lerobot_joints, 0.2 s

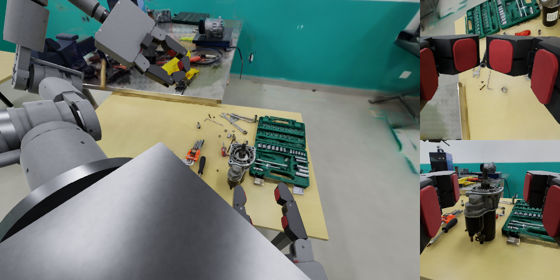R joints 103 -71 -11 105 -88 -52 -81, 381 114 207, 66 75 4, 75 -66 -1, 106. L joints -72 -7 22 -87 -117 104 69, 496 557 337, 53 -52 -67, -85 -30 -43, 2. Torso joints 476. Base. Head 46 48. Camera 118 44 690, 47 48 -75, 71 -70 0
{"right_j1.pos": 102.8, "right_j2.pos": -71.4, "right_j3.pos": -11.4, "right_j4.pos": 105.3, "right_j5.pos": -87.9, "right_j6.pos": -51.5, "right_j7.pos": -81.4, "right_grip.pos": 100, "left_j1.pos": -72.2, "left_j2.pos": -7.3, "left_j3.pos": 22.4, "left_j4.pos": -86.7, "left_j5.pos": -117.3, "left_j6.pos": 104.4, "left_j7.pos": 69.3, "left_grip.pos": 2, "t1.pos": 476.2, "forward.pos": 0.0, "left.pos": 0.0, "turn_left.pos": 0.0, "pan.pos": 45.7, "tilt.pos": 48.3}

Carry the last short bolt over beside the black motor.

{"right_j1.pos": 102.8, "right_j2.pos": -71.4, "right_j3.pos": -11.4, "right_j4.pos": 105.3, "right_j5.pos": -87.9, "right_j6.pos": -51.5, "right_j7.pos": -81.4, "right_grip.pos": 99, "left_j1.pos": -68.8, "left_j2.pos": -3.8, "left_j3.pos": 20.2, "left_j4.pos": -85.8, "left_j5.pos": -117.8, "left_j6.pos": 104.2, "left_j7.pos": 67.9, "left_grip.pos": 0, "t1.pos": 476.2, "forward.pos": 0.0, "left.pos": 0.0, "turn_left.pos": 0.0, "pan.pos": 45.7, "tilt.pos": 48.3}
